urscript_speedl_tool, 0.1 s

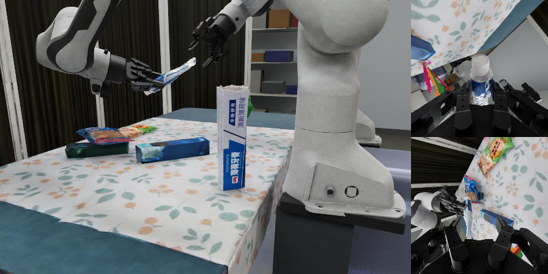R -20 -8 1051, -62 68 -40, 62 73 28, 63. L -148 67 951, 87 28 41, -20 -55 81, 33. Camera 282, 0 25 97, 100 1 0

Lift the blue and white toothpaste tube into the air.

speedl(in_tool([-0.040, -0.023, 0.017, -0.01, -0.10, -0.10]), a=5) # right
rq_move(66) # right
speedl(in_tool([0.003, 0.002, 0.005, 0.00, 0.00, 0.00]), a=5) # left
rq_move(254) # left
